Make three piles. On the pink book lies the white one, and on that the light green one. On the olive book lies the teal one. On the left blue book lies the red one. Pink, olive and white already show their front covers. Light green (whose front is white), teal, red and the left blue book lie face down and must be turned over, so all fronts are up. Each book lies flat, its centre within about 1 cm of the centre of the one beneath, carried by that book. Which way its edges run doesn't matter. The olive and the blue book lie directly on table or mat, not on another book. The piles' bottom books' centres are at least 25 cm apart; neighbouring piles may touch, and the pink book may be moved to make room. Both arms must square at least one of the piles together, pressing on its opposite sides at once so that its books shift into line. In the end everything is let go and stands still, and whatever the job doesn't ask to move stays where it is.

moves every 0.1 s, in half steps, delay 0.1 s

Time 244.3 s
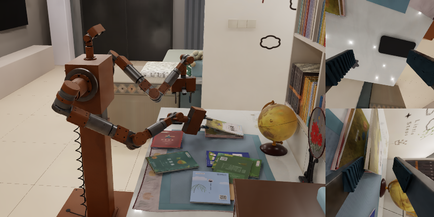C520 R574699730579535551535407509051e468682629 L537684786501600500401501486088e494662746 E500552

R496510504488496499517
R496512504488496499525
R498512504486496498517e496500515
R492506499492498499508e485512510
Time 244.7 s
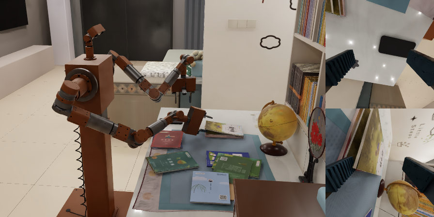C520 R573701731577539550534408519084e470680630 L537684786501600500401501486088e494662746 E500552

R483500492
R482500488
R482502488
R482502488
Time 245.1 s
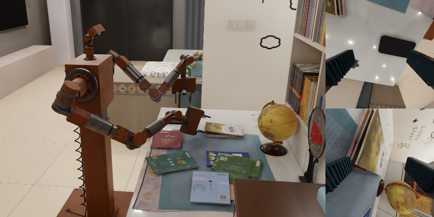C520 R570700730577540550533408522088e467683630 L537684786501600500401501486088e494662746 E500552

R482502488
R487490489e485516496
R489480493e490510499
R489476495
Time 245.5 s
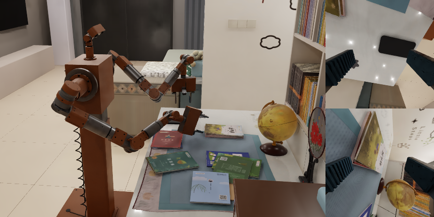C520 R567699728577540550533408521088e465686628 L537684786501600500401501486088e494662746 E500552

R491474495
R493480495
R493480495
R491476493
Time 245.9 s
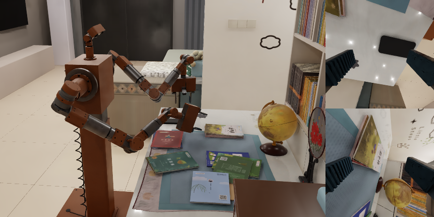C520 R564694727577540550533408522088e465686627 L537684786501600500401501486088e494662746 E500552

R491476493
R491476495e494506503
R493480495e493506505
R496490498
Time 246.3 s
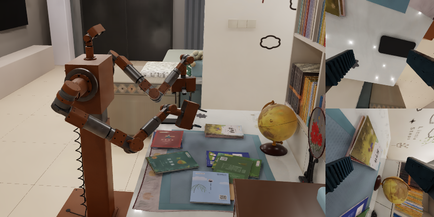C520 R563689725577540550533408521088e465686626 L537684786501600500401501486088e494662746 E500552

hold
hold
hold
R507500491500502502500e502498498
R530496464498510504500e506494501
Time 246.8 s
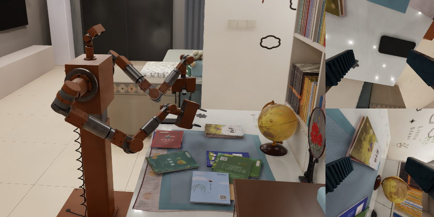C520 R563688724577540550534408521088e465686626 L537684786501600500401501486088e494662746 E500552

R558490427495520507500e511488505
R574486393495530511500e515482506
R583488362496538515500e517478508
R580494338494544521500e521472510
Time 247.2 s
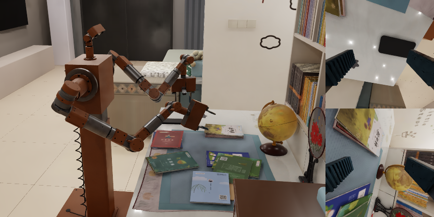C520 R576687706582547534544412518088e467683627 L537684786501600500401501486088e494662746 E500552

R566500323497548529500e525466511
R543512314500548534500e525464509
R517524319505548540500e525464507
R491534332507548543500e525462509
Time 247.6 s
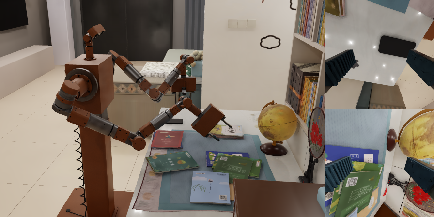C520 R587690666574567503567426500088e472677629 L537684786501600500401501486088e494662746 E500552

R465540353509544547500e523462507
R444542378511540547500e523462505
R431540409513534547500e519466504
R426534436515528545500e519466504
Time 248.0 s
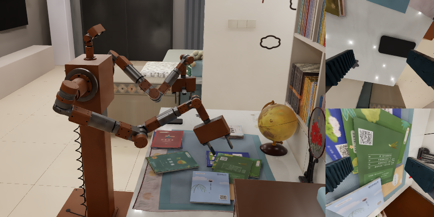C520 R577699635544589488584455471088e477669630 L537684786501600500401501486088e494662746 E500552

R431524458513522539500e514472502
R441518475512516531500e510478501
R454512487511512523500e506486501
R473506493506506513500e504492502
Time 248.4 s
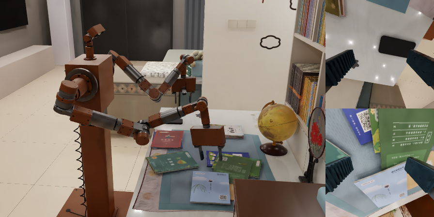C520 R563704627516598492587482455088e480663631 L537684786501600500401501486088e494662746 E500552

R492500499e502498500
hold
hold
hold
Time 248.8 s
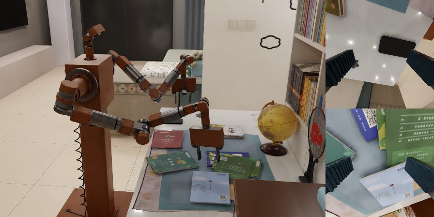C520 R561705626512599494587487453088e480662631 L537684786501600500401501486088e494662746 E500552

hold
R500510498500500500475
R500520498500500500475
R500524498500500500460
R500524498502502500470
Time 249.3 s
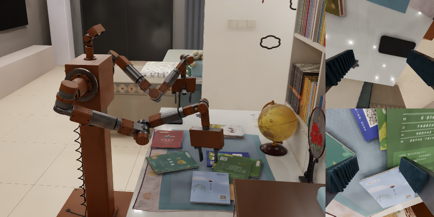C520 R561707626512599494587487453063e480663631 L537684786501600500401501486088e494662746 E500552

R500524498502502500464
R502524496500500500476
R502524498500500502475
R500524498500500502483
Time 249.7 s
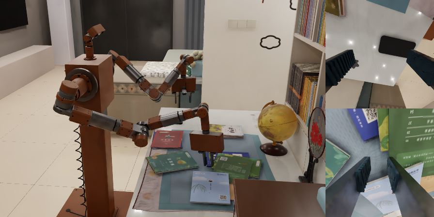C520 R561712626512599494587487453022e479665630 L537684786501600500401501486088e494662746 E500552

R502522496500500500483
R504522496500500500488
R502514498
R506506497
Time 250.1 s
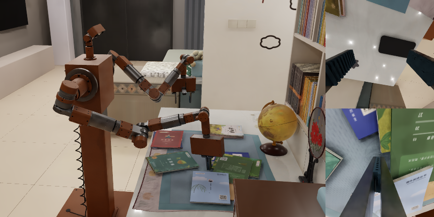C520 R561716625512599494587487453000e478666629 L537684786501600500401501486088e494662746 E500552

R513506492
R507506495
R507502495
R511500495
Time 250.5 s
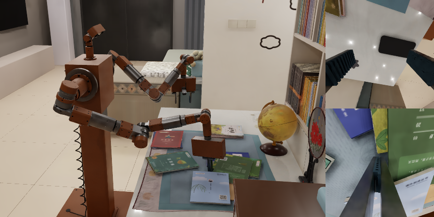C520 R563718624511599494587487453000e479665628 L537684786501600500401501486088e494662746 E500552

R509498495
R507498495
R509500495
R509500495
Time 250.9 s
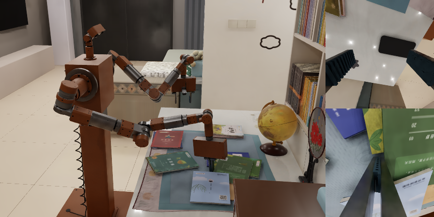C520 R565718623511599494587487453000e481663627 L537684786501600500401501486088e494662746 E500552

R507498495
R507500495
R505500495
R506500497
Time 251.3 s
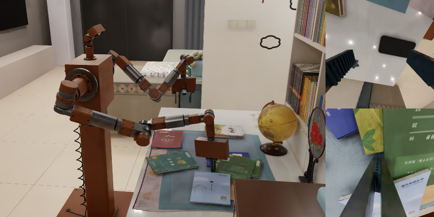C520 R567718622511599494587488453000e482661625 L537684786501600500401501486088e494662746 E500552

R506500497
R505498495
R505498495
R506500497
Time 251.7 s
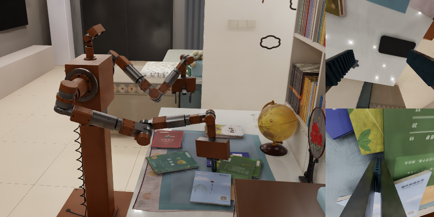C520 R568718622511599495587488453000e483660624 L537684786501600500401501486088e494662746 E500552

R506500497
R505500495
R505500495
R506498497
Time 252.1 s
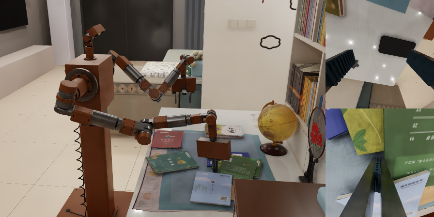C520 R569718621511599495587488453000e484659623 L537684786501600500401501486088e494662746 E500552

R504498498
hold
hold
hold
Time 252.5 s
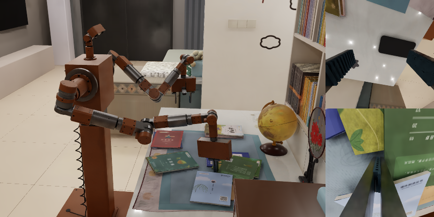C520 R569718621511599495587488453000e484658623 L537684786501600500401501486088e494662746 E500552

hold
R495492505
R487482508
R489486507
R489486505498498498500
R484480504
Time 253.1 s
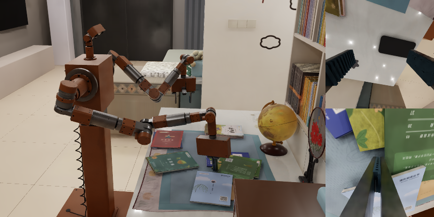C520 R568715621512599494587487452000e483659624 L537684786501600500401501486088e494662746 E500552

R485478506
R488482503
R484490498500496500500
R477496493500494500500
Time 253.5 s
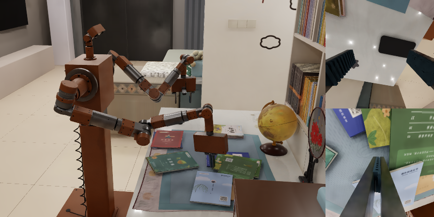C520 R564711622512599494587486453000e481662627 L537684786501600500401501486088e494662746 E500552

R475498491500494500500
R473498491
R477498493500496500500
R477500493500494500500
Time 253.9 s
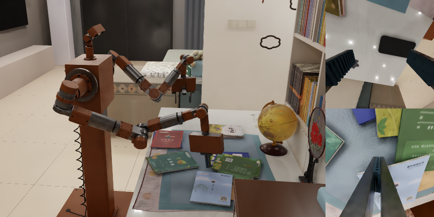C520 R559710620512599494589486457000e478667628 L537684786501600500401501486088e494662746 E500552

R475502491500494500500
R475502489500494500500
R475500489500494500500
R477500489500494500500
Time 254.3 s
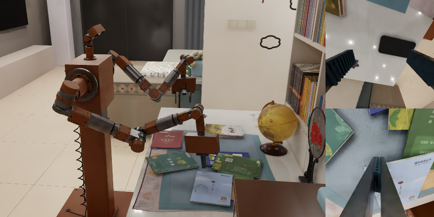C520 R554710618512599495591487461000e475672628 L537684786501600500401501486088e494662746 E500552

R483502492
R481502492500496500500
R477502491500492500500
R475502489500494500500
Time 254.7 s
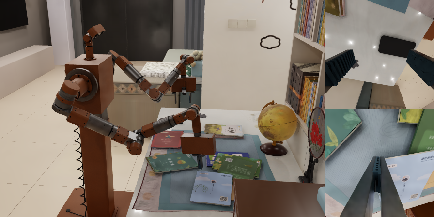C520 R549710617513599496593487465000e473675628 L537684786501600500401501486088e494662746 E500552

R475502489500494500500
R475502491500494500500
R483502494
R487510495500496500500
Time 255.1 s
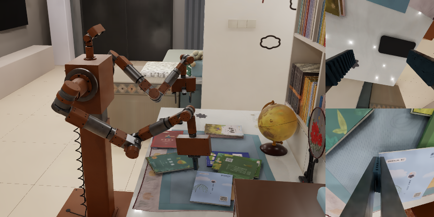C520 R544710615513599496594487468000e470679627 L537684786501600500401501486088e494662746 E500552

R483518496
R486516498
R490518501
R492524501
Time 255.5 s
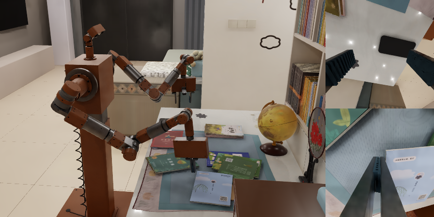C520 R541713614512599496594487470000e467682626 L537684786501600500401501486088e494662746 E500552

R494518501
R504512500
R512514499
R514508498
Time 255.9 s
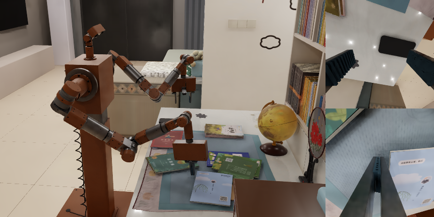C520 R541717614512599496595487470000e466684627 L537684786501600500401501486088e494662746 E500552

R518502498
R520500500
R520500500
R522498499
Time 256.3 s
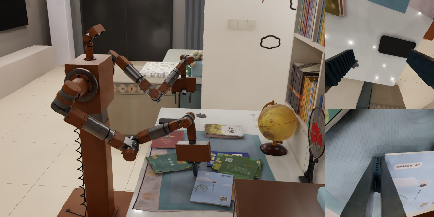C520 R544718614512599496595487470000e468682626 L537684786501600500401501486088e494662746 E500552

R520498500
R520500500
R522500499
R504492502
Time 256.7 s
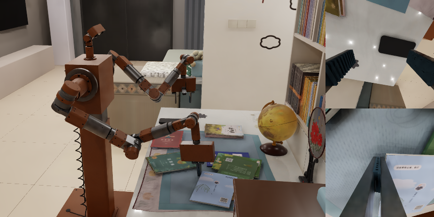C520 R549718614512599496595487470000e470679625 L537684786501600500401501486088e494662746 E500552

R488484503
R488478503500498500514
R490476503500498500508
R490474503
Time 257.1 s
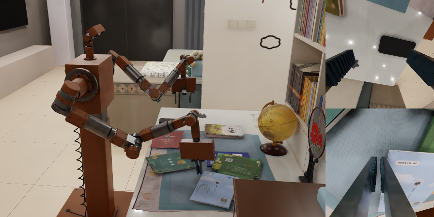C520 R548714614512599497595487470008e471678625 L537684786501600500401501486088e494662746 E500552

R494482503
R494482503500500498513
R488478503500500500513
R487476506500500500506
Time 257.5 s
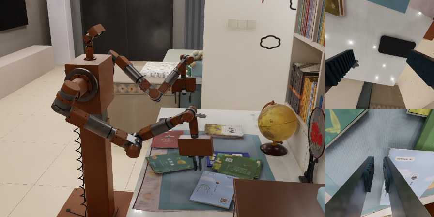C520 R546710614512599497594487470017e471678626 L537684786501600500401501486088e494662746 E500552

R492486503
R494494503500500500533
R492496503498500500533
R492496503500498500523
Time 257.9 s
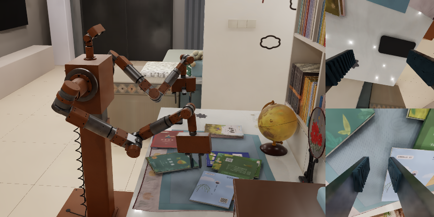C520 R544707615513599496594487470037e471678626 L537684786501600500401501486088e494662746 E500552

R490496503500498500510
R492496503
R494496503
R494498501
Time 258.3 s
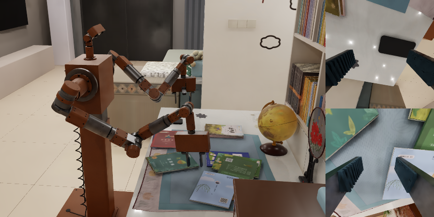C520 R542706615513599496595487470053e471678627 L537684786501600500401501486088e494662746 E500552

R494498503500500500535
R494498503500500500535
R494498503500500500525
R494498503500500500513
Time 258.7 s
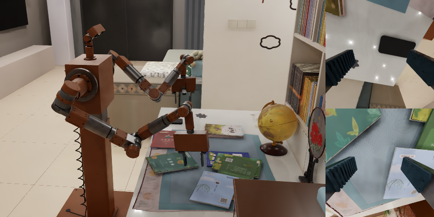C520 R541705616513599496595487470081e470679627 L537684786501600500401501486088e494662746 E500552

R494498501
R494498501
R494498503
R492498503
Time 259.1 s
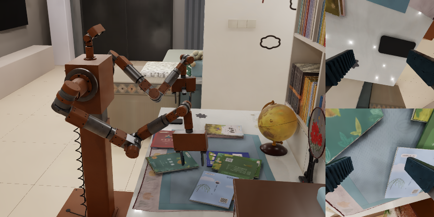C520 R540705616513599496594487470088e470679627 L537684786501600500401501486088e494662746 E500552

R492498503
R496500502
hold
hold
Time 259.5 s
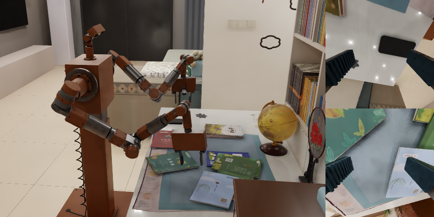C520 R539705617513599496594487470088e469680627 L537684786501600500401501486088e494662746 E500552

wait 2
R500498502500498498500e500502496
R505492506500492498500e502504484
R507488509500484496500e506504465
R506484513500476496500e506506451
R498488516500470498500e507506439
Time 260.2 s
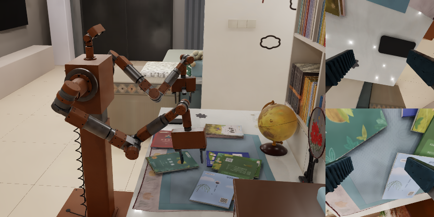C520 R539703619515599498597485479088e469680623 L537684786501600500401501486088e494662746 E500552

R489494513498466500500e506506429
R477504509496464504500e503504425
R466512506497464508500e501502425
R456518499495466513500e498500428
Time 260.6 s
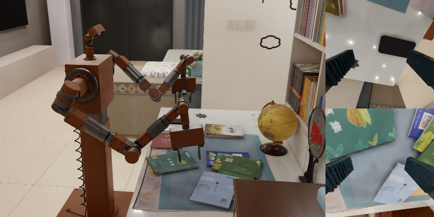C520 R536702623513599502599487506088e470681609 L537684786501600500401501486088e494662746 E500552

R451522492496470515500e496498434
R452522487496474515500e495498442
R462518486497482512500e497498456
R477510491499490508500e497498474
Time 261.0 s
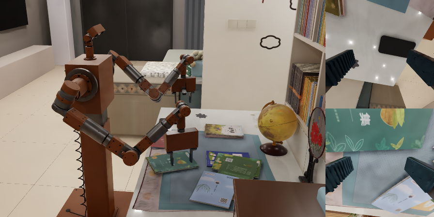C520 R526707622502600501596498527088e470681596 L537684786501600500401501486088e494662746 E500552

R491504495e499498490
hold
hold
hold
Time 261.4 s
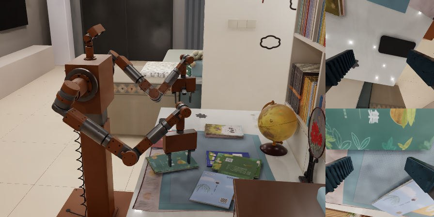C520 R524707621500600501595500530088e470681593 L537684786501600500401501486088e494662746 E500552

hold
L502500500e500500500
L509498495500498498500e500500500
L521492488501498494500e500500500
L530488482503500492500e500502500
L537486476503500490500e500502502
L542484467503500488500e500502502
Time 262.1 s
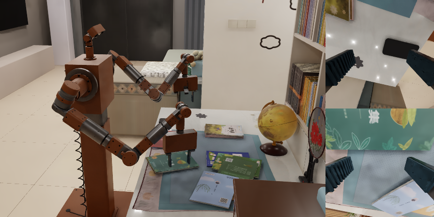C520 R524707621499600501595500530088e470681593 L542682783506600501401506485088e494661747 E500552

L546480459503500488500e500502500
L550478448502500486500e500502502
L551476436500500484500e500504500
L548476426500500484500e500504500
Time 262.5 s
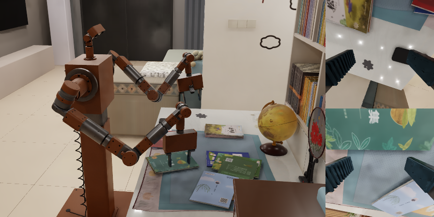C520 R524707621499600501595500530088e470681593 L553677773517599503403517485088e494662747 E500552

L545478416498500486500e500504500
L537480405496502486500e500502500
L530484396495502489500e498504498
L519490387493502491500e500502498
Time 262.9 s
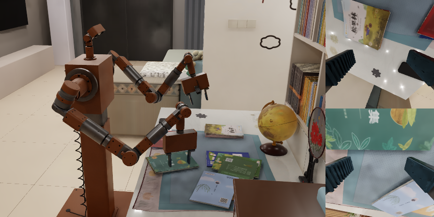C520 R524707621499600501595500530088e470681593 L562672753528596500405527484088e494662747 E500552

L506494380493502493500e498504498
L494502378494502497500e498504498
L482510377492502499500e498504498
L470518377492502501500e498504496
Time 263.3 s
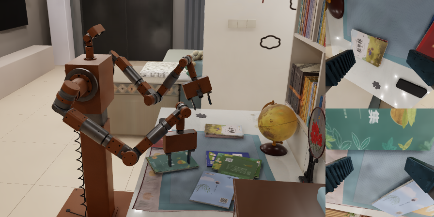C520 R524707621499600501595500530088e470681593 L563672726532595493406530484088e494663746 E500552

L456526382494502505500e498504496
L445534390495500509500e498502496
L436540397497498510500e497502494
L429544406499498512500e497502494
